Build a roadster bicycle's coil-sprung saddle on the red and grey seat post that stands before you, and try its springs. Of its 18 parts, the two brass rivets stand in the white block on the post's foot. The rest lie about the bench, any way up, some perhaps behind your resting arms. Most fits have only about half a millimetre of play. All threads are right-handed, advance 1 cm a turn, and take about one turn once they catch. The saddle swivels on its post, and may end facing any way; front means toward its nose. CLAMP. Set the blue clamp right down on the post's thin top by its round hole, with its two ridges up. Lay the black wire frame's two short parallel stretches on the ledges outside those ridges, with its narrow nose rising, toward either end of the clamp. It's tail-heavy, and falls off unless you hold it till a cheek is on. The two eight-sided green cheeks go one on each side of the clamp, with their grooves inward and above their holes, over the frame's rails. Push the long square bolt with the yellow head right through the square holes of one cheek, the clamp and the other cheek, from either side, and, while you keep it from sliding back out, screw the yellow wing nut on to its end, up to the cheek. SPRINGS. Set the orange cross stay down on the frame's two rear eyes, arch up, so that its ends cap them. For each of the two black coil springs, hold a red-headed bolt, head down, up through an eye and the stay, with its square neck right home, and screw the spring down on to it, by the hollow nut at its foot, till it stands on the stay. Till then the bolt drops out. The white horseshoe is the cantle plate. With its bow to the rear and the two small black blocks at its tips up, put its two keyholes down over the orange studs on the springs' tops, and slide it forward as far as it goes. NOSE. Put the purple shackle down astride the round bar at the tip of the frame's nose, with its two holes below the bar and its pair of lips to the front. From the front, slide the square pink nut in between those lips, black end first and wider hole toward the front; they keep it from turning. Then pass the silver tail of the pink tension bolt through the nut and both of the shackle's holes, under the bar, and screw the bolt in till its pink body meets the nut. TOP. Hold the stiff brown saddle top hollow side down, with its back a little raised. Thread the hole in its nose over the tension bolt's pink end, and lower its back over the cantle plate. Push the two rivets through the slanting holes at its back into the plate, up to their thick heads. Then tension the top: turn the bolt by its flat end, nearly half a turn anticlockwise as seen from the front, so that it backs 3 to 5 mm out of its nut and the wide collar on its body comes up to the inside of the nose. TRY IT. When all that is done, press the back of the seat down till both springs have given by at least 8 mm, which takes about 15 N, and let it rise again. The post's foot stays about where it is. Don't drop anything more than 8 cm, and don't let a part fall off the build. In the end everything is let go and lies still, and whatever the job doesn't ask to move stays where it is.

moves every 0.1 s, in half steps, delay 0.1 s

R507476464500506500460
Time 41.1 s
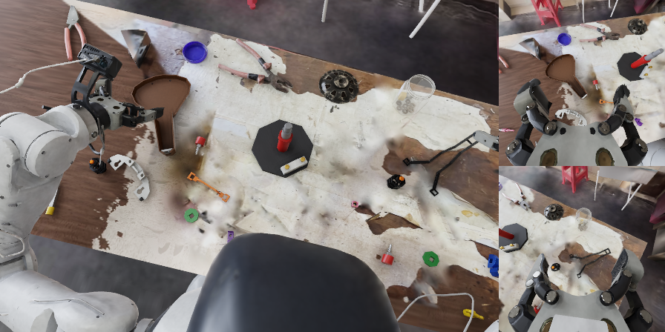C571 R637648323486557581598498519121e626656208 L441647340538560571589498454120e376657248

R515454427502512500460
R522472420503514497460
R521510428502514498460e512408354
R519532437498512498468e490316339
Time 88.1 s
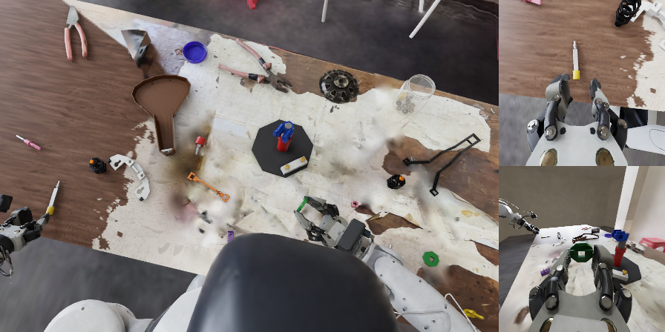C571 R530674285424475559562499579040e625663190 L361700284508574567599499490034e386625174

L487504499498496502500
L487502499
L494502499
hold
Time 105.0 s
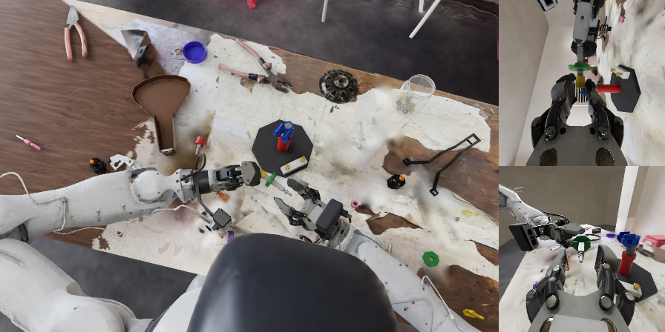C571 R520674295424476560562504579054e619676199 L507676303599500514500600500015e381637265

hold
hold
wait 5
R519504502502496489475 L494478520
R535508503506492478475 L488456539502502500490
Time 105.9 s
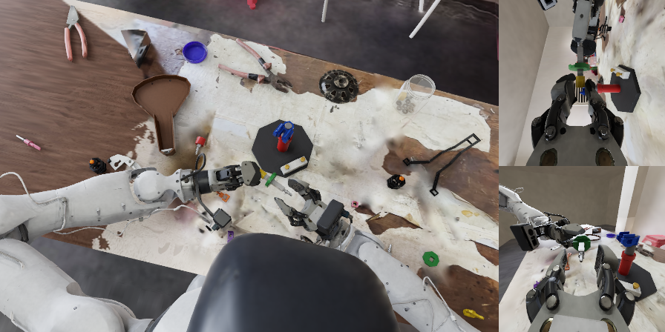C571 R520674294423476560561503579049e620674198 L507676303599501514500600499015e381637265

R547510510509492474485 L483442553
R545510509509492476500 L480452560
R547510510509492476500 L477462566
R545510509507492476500 L478470568
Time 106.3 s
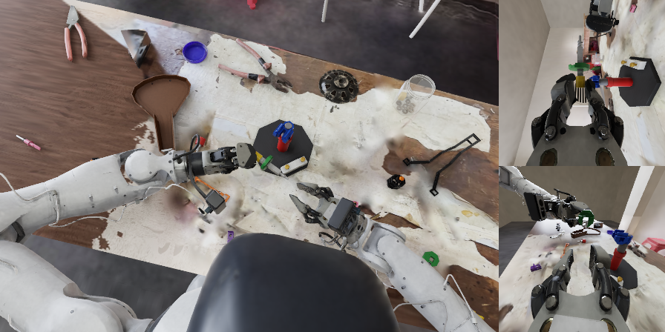C571 R528676295416487553554489584030e623668197 L504667313599500513500600499015e381635264

R547510510507494474500 L478480570
R547510508509494474500 L479492572504498499490
R547508510509494476500 L477498574
R545508511507492476500 L477500573
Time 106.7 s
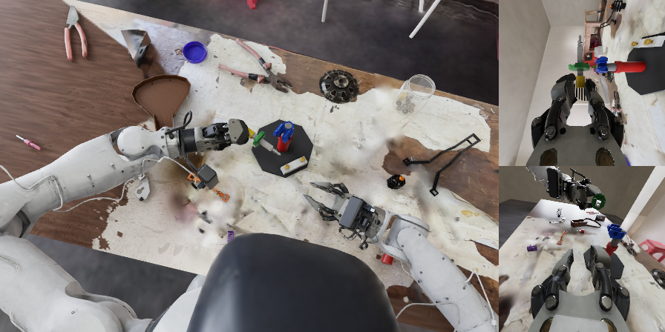C571 R537678295412499547546476586030e625662196 L500664326599500513500600501015e383634268

R547508510507492476500 L475502575
R547506510509494476500 L477504573e523518524
R547506510509492476500 L478518568e526526525
R547506508509492476500 L479534564502498500490
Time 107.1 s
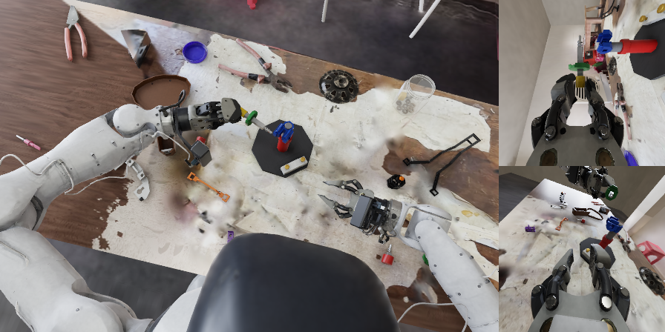C571 R545680296410513541534465587030e626659196 L495664340599500513500600502015e388636273

R547506510509494478500 L480540561
R545506509507492476500 L483548555
R547506510507492476500 L484556548
R545502511509492478500 L485564544
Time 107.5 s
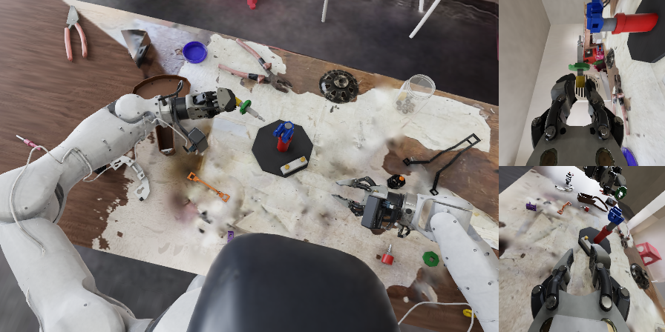C571 R554683297410527535521455587030e627658197 L492672351599499513501600503015e395641278

R554506511510490471500 L489538527
R562508511511488467500e504478518 L496514511
R567506514513490466500e506470519
R568508512511488465500
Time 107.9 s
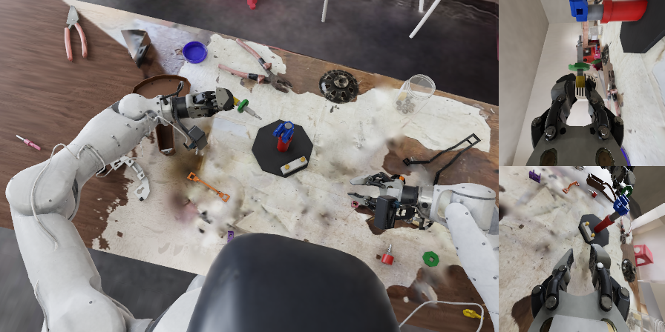C571 R566685298416546530500445584030e627655201 L490679356599500513500600502015e400645281

R568508512511488465500
R568506512511488465500
R566508510511488465500
R564508513513488465500
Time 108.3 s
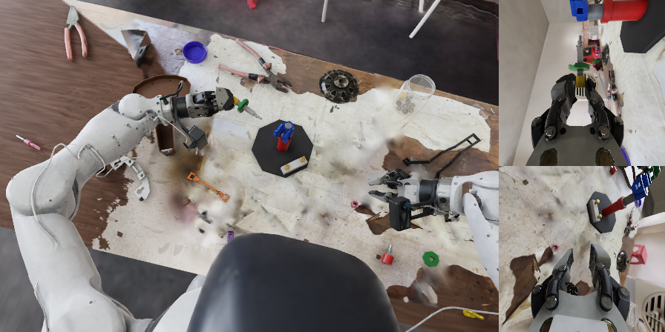C571 R579688299426562526480442579030e628650203 L490679356599499514500600502015e400645281

R564508511513486465500
R566508510511486467500
R566508510511488467500
R566508510511488465500e501472506
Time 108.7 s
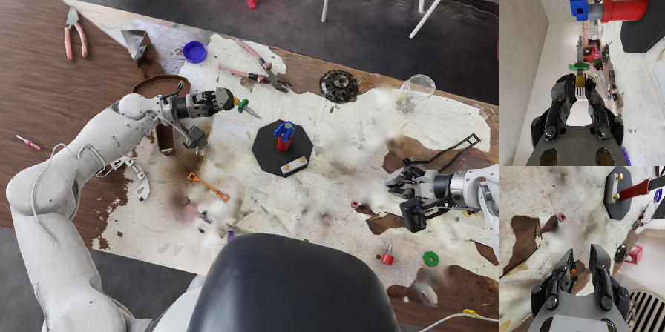C571 R592691300441577525457444571030e628647206 L490679356599499514500600502015e400645281

R563508509511488465500e501470504
R567508508511488465500
R567508508511488465500
R567510508511488465500
